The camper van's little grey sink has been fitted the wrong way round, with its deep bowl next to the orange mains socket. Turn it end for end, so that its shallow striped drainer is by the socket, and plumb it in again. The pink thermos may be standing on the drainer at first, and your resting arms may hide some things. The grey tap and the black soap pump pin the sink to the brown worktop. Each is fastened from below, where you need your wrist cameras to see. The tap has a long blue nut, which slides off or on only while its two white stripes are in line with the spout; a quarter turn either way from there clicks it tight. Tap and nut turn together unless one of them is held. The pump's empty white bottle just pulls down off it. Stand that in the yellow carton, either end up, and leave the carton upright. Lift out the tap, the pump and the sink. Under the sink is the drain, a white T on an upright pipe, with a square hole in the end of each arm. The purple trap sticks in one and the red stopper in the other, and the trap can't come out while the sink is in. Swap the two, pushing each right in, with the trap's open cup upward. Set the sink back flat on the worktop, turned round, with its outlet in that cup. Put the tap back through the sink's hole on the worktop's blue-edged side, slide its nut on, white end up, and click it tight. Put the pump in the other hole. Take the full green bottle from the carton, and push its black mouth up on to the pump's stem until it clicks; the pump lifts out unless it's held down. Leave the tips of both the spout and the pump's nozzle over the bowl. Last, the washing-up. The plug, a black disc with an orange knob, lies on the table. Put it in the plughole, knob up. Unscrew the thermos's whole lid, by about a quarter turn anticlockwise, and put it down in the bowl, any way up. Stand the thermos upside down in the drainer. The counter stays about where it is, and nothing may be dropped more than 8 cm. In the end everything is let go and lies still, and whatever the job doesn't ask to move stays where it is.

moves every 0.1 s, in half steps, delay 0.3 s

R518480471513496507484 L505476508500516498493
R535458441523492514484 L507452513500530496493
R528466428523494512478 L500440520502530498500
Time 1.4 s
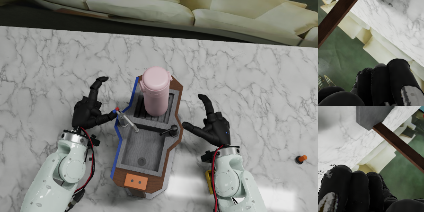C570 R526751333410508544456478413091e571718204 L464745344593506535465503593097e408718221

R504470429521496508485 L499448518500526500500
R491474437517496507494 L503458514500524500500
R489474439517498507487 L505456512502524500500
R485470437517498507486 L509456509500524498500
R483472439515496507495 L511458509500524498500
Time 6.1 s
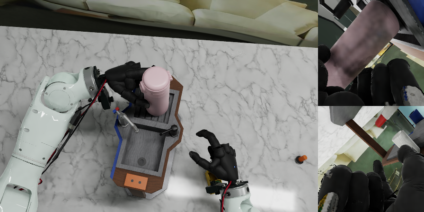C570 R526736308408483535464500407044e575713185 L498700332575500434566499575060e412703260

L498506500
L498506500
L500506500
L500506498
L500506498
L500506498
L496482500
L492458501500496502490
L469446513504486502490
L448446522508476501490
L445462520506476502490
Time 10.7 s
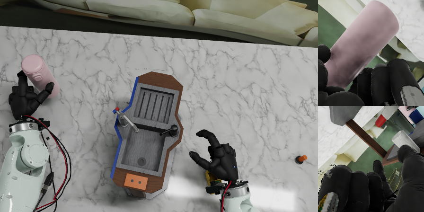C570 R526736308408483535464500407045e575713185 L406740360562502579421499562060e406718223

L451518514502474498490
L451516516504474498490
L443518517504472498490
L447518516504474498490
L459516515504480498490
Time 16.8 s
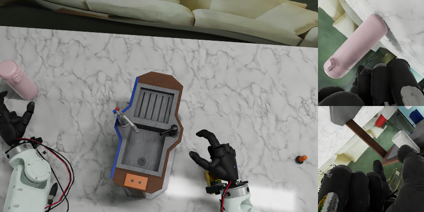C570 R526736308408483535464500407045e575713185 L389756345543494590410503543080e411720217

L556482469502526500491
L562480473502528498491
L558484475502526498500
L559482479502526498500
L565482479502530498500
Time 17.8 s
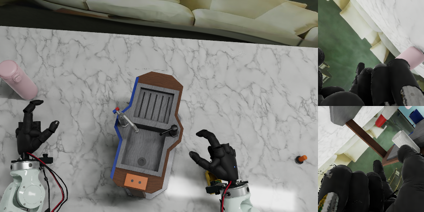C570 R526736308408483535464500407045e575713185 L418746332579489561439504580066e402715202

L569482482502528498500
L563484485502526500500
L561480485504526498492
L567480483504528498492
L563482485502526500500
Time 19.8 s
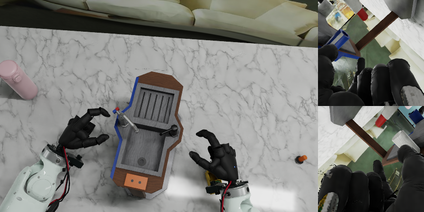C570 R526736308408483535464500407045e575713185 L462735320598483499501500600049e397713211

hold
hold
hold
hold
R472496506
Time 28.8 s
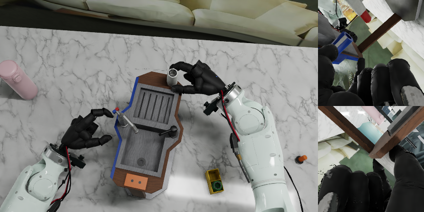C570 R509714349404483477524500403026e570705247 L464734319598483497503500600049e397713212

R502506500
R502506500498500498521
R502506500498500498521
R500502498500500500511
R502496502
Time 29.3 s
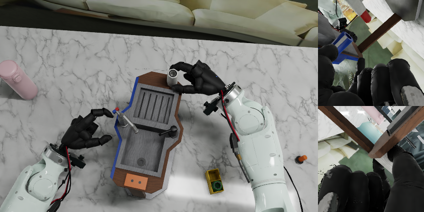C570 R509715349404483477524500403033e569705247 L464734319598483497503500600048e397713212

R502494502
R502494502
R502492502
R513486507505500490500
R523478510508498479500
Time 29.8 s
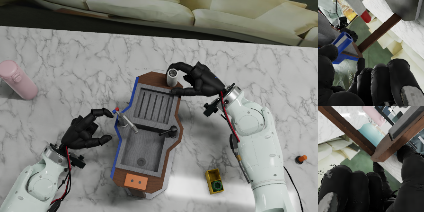C570 R509716349404484476524499403043e571705247 L464734319598483497503500600048e397713212

R523466510512498471500
R513460509515498467500
R504458506517496467500
R504460506515494467500
R502464506515494465500
R502464506515496465500
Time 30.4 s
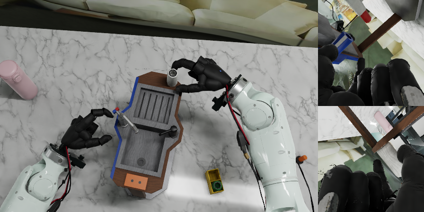C570 R512712350404511474526501404043e576700248 L464734319598483497503500600048e397713212

R498466504515494465500
R496470504515494465500
R494472504515494467500
R494474502515494467500
R492476503515494465500
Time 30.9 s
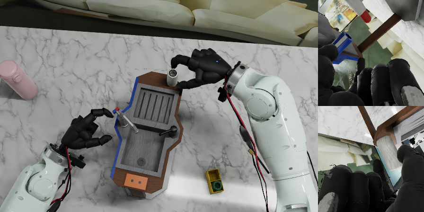C570 R513708351415545472531501405043e580694251 L464734319598483497503500600048e397713212

R490476501515494465500
R488474499515494465500
R490476499513494467500
R490474497513492467500
R488474495513492465500
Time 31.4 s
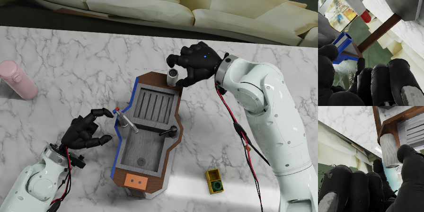C570 R512706350436573476536500407043e582688255 L464734319598483497503500600048e397713212

R488476497511496481500
R490482499506498496500
R498492502
R498492502
R498490502
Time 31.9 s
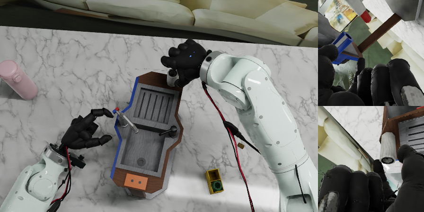C570 R511703350455587479540499408043e581684258 L464734319598483497503500600048e397713212

R496490502
R496490502
R498494500
R498494500
R498494500
R498494500
R498494500
R498494500
R500496502
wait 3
R498500502500510502500
R496502502500522502500
R492510497500518500500
R489516493500510500500
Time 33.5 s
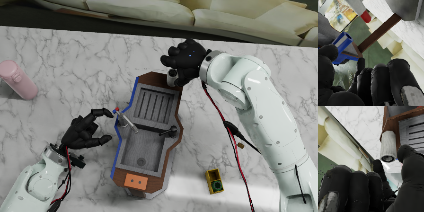C570 R511702350453586481537500407043e581684258 L464734319598483497503500600048e397713212

R490518495498508500500
R492514495498504500460
R494506496500500498460
R498504496500500498478
R498504498500500500478
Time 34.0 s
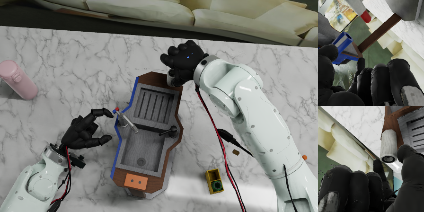C570 R509704350451586487526500403025e581686257 L464734319598483497503500600048e397713212

R498504498500500500478
R498504498
R500504498
R500504498
R500506498
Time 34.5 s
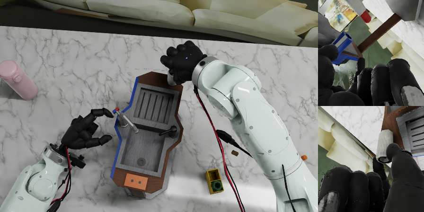C570 R509704350451587487526501403024e581686257 L464734319598483497503500600048e397713212

R500504498
R500504498
R500504498
R500504498
R500504498
R500504498
R500504498
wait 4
R509480489500494500490
R521458480502488500490
R536454467506478500490
R543460456508472501490
R539476461506478500490
R534492453506476500490
R528502448508472501490
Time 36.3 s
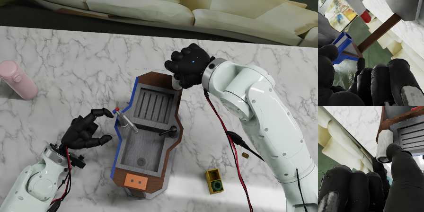C570 R514698342454587481541502409024e587685253 L464734319598483497503500600048e397713212

R530508453506478502490
R516502475502488502490
R511504481502490502490
R508508479504488502490
R510512479504490502490
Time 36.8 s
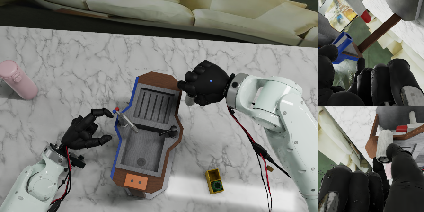C570 R521699332458588476557505418024e595684245 L464734319598483497503500600048e397713212

R509508483504490502490
R507504487502492500490
R507502491502494500490
R505502492502494502490
R505504490504494502490
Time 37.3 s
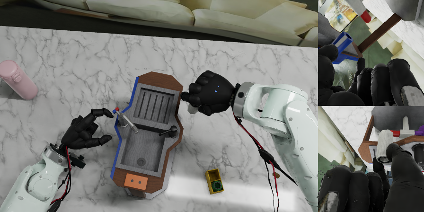C570 R523702327460588474564507424024e598684241 L464734319598483497503500600048e397713212

R505504490504494502490
R504500494e512486495
R502496500e510484499
R502492502
R498492502
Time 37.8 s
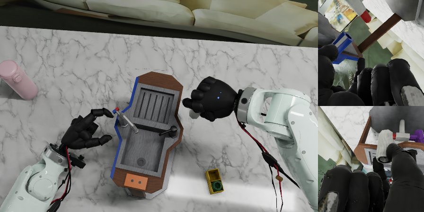C570 R524704324460588473568509427024e599684238 L464734319598483497503500600048e397713212

R498492504
R498492504
R498492504
R498492504
R498492504
R500494502
R500496502
hold
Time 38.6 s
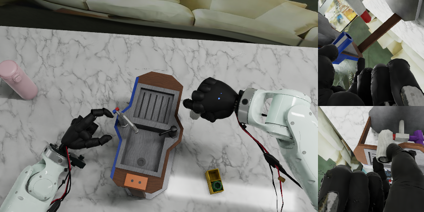C570 R524704324460588474568509427024e601682238 L464734319598483497503500600048e397713212

hold
Re514472501
Re524444502
R506500500e528430502
R504502500e522428504
R504502500e518426505
R506502500e515424507
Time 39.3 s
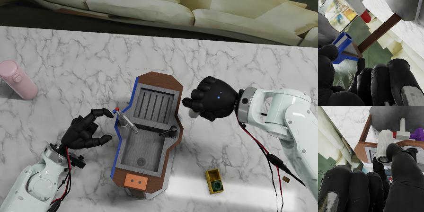C570 R524703324459587474568510427024e603674239 L464734319598483497503500600048e397713212

R506502500e509424507
R506502500e505424508
R506502500e500442506
R506500500
hold
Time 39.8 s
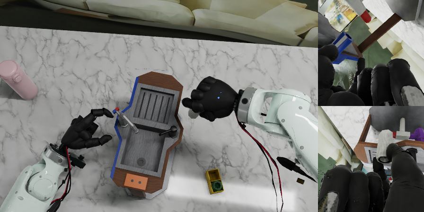C570 R524703324459587474568510427024e607658240 L464734319598483497503500600048e397713212

hold
hold
hold
R506520479502488500490
R515540459506476502490
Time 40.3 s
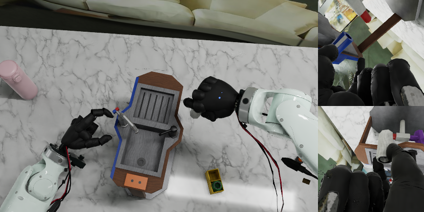C570 R524703324460588474568509427024e607653240 L464734319598483497503500600048e397713212

R519548458502480502490
R519552460502480502490
R521554458504476500490
R521550464502482500490
R521550466502480500490
R523556462504474500490
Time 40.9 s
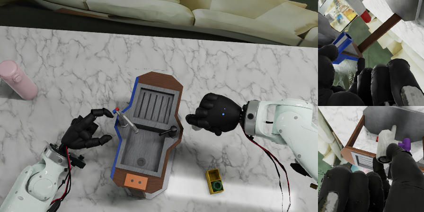C570 R528713315465589472582514444024e608656237 L464734319598483497503500600048e397713212

R519550466500480500490
R519550466500480498490
R523556464502474496490
R520548470498480498490e493500517
R520548470496478496490e490496523
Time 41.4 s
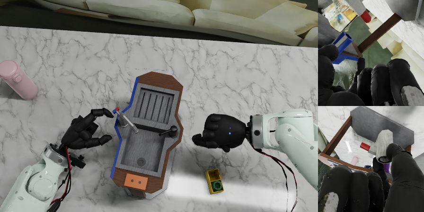C570 R532724307472591469591516462024e608659237 L464734319598483497503500600048e397713212

R525554466497472492490
R518540476498482494490
R518534478493482493490
R520538472491476491490
R516532479491482493490
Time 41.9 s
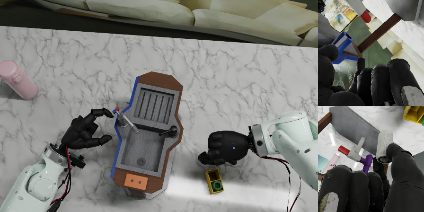C570 R537736299482591463598512482024e606660242 L464734319598483497503500600048e397713212

R515524483491486491490
R517520483489486489490e480486532
R513518485489486491490e479484534
R513514491493490493490
R508514495496496496490
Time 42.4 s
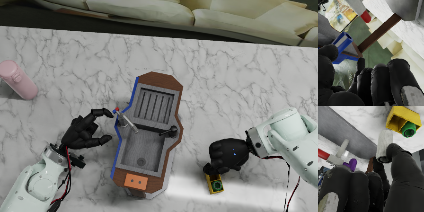C570 R541743292496589454600504498024e602660247 L464734319598483497503500600048e397713212

R504514498
R504518498498498498490
R504520496e489498515
R502518496e487496515
R506514498
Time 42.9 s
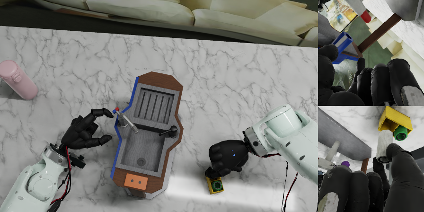C570 R543746291501587451600501503024e599659252 L464734319598483497503500600048e397713212

R504508500
hold
hold
hold
R502508502498500498490
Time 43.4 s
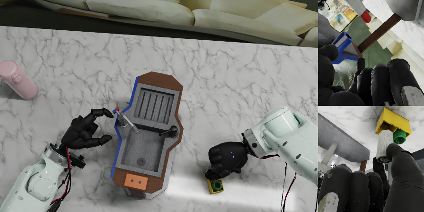C570 R543749291501587450600500503024e597659253 L464734319598483497503500600048e397713212

R504512502496502500490
R502514500496504500490
R502514500
R500514498
R500514500
R500512498
R500512498
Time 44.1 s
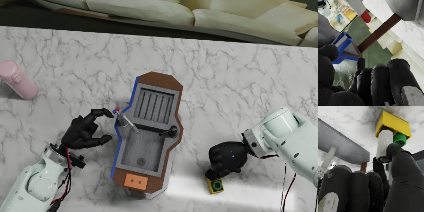C570 R543751291501586449600500502024e596660254 L464734319598483497503500600048e397713212

R500516498
R500514500e491500509
R500514498e491500509
R502514500
R502510502
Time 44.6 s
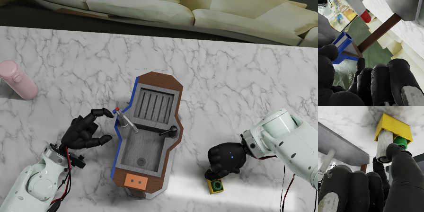C570 R543755291500586449600501501024e595662255 L464734319598483497503500600048e397713212

R502512498
R502514498
R500514498
R500514498
R500516498
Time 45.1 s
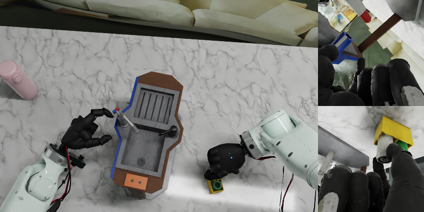C570 R543758291501586449600500502024e593663257 L464734319598483497503500600048e397713212

R500514498
R500512498
R500514498
R500512498
R500514498
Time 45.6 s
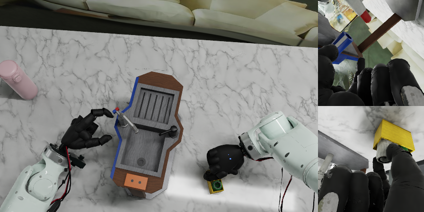C570 R543761292501586449600500502024e592665258 L464734319598483497503500600048e397713212

R500514498
R500514498
R500506498
hold
hold
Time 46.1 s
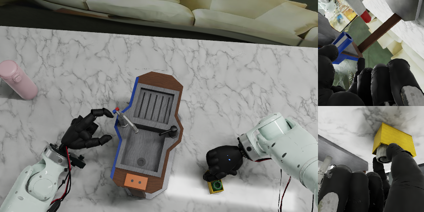C570 R543764291501586449600500502024e591667258 L464734319598483497503500600048e397713212

hold
hold
R500500500
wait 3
R500500500500500500514
hold
R500500500500500500496
R500500500500500500489
R500500500500500500495
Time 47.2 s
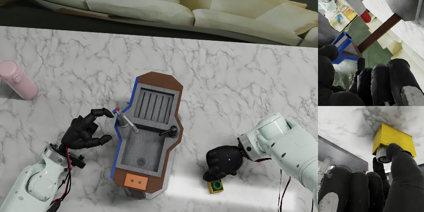C570 R543764292500586449600500502031e590667258 L464734319598483497503500600048e397713212

hold
hold
hold
R500500500500500500520
R500500500500500500520
R500500500500500500510
